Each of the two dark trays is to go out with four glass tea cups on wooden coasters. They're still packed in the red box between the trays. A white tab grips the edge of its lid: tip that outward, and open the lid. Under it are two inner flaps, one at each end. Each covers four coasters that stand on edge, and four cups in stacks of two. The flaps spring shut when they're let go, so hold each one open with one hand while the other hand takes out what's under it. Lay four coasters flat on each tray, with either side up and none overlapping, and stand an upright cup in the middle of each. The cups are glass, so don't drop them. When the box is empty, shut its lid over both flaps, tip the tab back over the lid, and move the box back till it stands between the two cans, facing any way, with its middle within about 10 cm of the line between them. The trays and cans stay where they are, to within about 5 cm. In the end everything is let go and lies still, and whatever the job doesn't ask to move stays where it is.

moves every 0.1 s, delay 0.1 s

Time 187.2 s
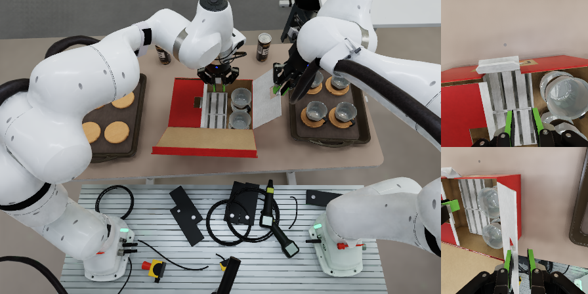C565 R541687385465593491594535496025e600607277 L494703400502600500600498496028e412614312

L519501498
L515502499
L508503501
L505504500
L507506500
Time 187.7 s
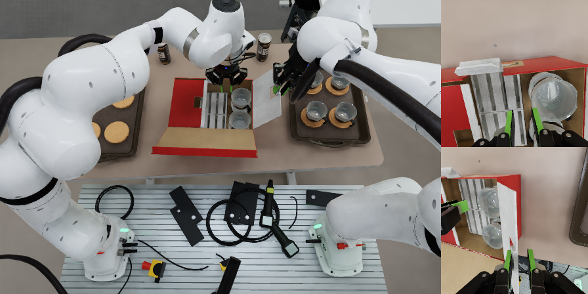C565 R541687385465593491594535496025e600607277 L500704399501600500600499496028e416616314

L506505500500500502500
L505504501
L506504500
L506505500
L503503500
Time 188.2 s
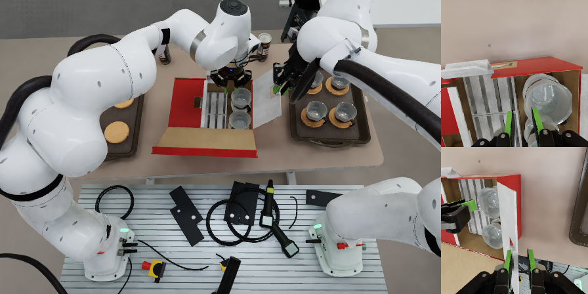C565 R541687385465593491594535496025e600607277 L504706399500600499600500496028e418618316

hold
hold
hold
hold
hold
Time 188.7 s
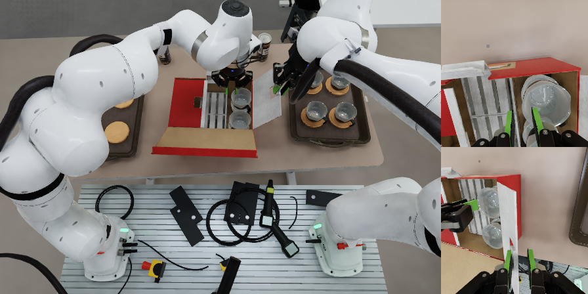C565 R541687385465593491594535496025e600607277 L504707399499600500600501496028e419618317

L501510499
L503519498
L503525499
L502522500
L500510501501500499473
L500503501501500499473
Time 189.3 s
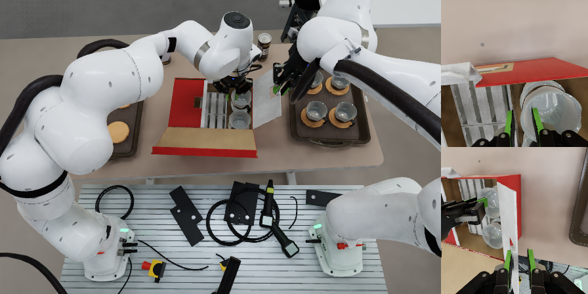C565 R541687385465593491594535496025e600607277 L505715398499600499600501496026e420620318

L500499501501500500476
L499499500500500500485
L498481500500500500493
L496463500500500500494
L485447500500500500494
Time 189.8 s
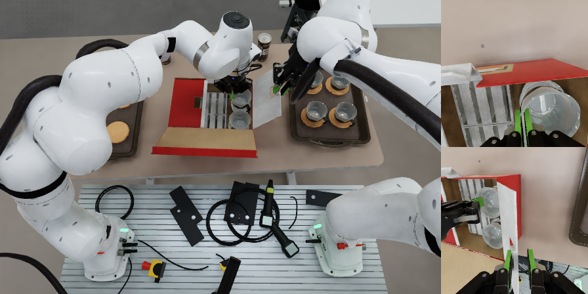C565 R541687385465593491594535496025e600607277 L505712399500600501600500496006e419619317

L476447500
L469459502
L469467503
L468482502
L467492503
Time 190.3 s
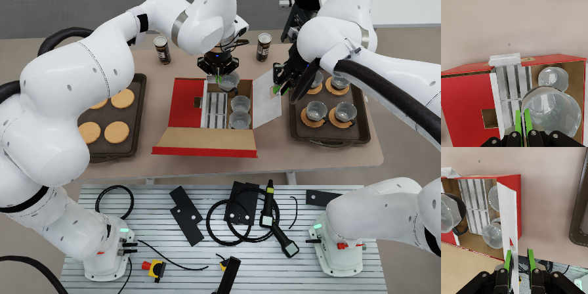C565 R541687385465593491594535496025e600607277 L492689400499600501600501496006e411613309

L466500504
L467501505
L467500504
L467500503
L467500504
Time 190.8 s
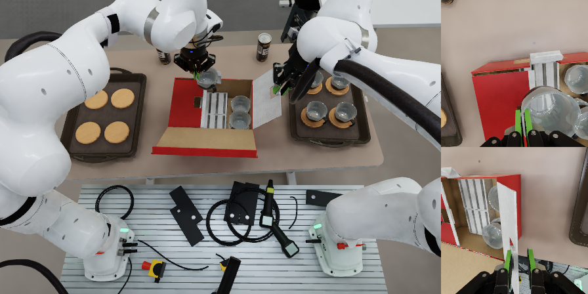C565 R541687385465593491594535496025e600607277 L474689402499600500600501496006e404609303

L467500504
L467500505
L467500504500499499494
L467500504
L467500504
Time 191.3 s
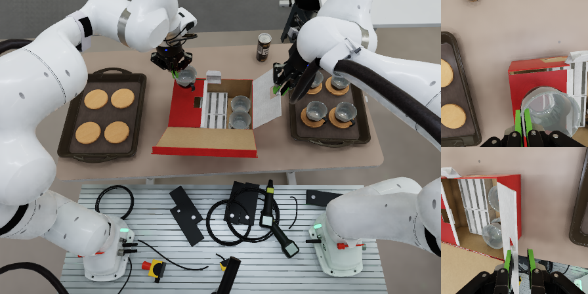C565 R541687385465593491594535496025e600607277 L456689404499600500600501497006e398607297

L468500504
L468501505
L467501505
L467501505
L467503504
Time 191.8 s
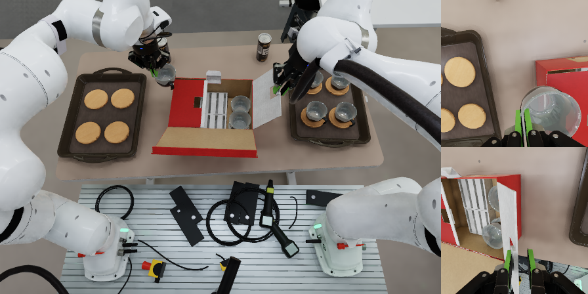C565 R541687385465593491594535496025e600607277 L438689406499600500600501497006e394607293

L468506504
L468509505
L468509505
L468510505
L469511505
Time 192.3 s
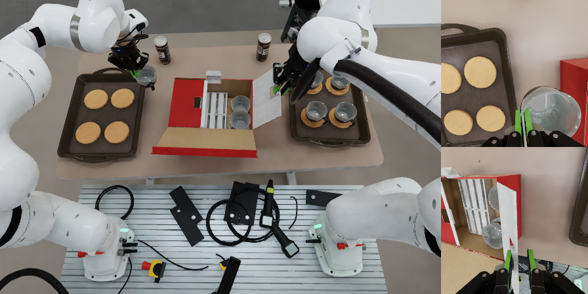C565 R541687385465593491594535496025e600607277 L421693408500600500600500497006e391606291

L469512505500499500494
L469511505
L468511506
L469512506
L469513506
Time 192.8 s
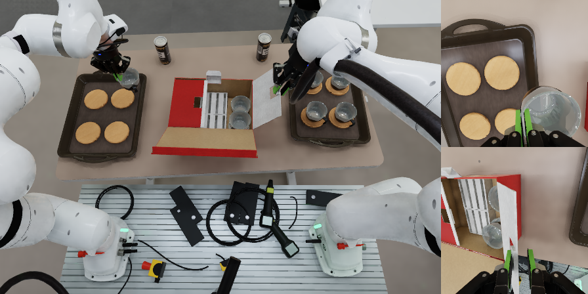C565 R541687385465593491594535496025e600607277 L404699410500600499600500499006e389606292

L469512506
L468512506
L468512506
L469512506
L469512506
